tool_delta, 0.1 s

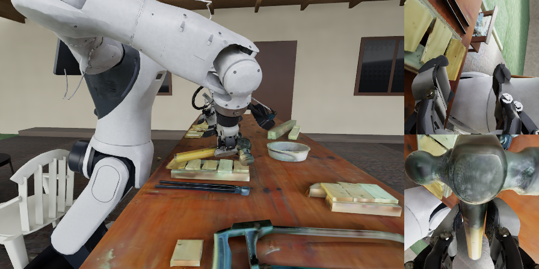R 56 171 595, -3 83 55, 22 54 -81, 29. L 6 165 866, -41 42 -81, -47 -86 -20, 51. Camera 318, 0 21 98, 100 0 0

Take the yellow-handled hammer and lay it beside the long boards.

R524465515526507507479 L509492487487515484501
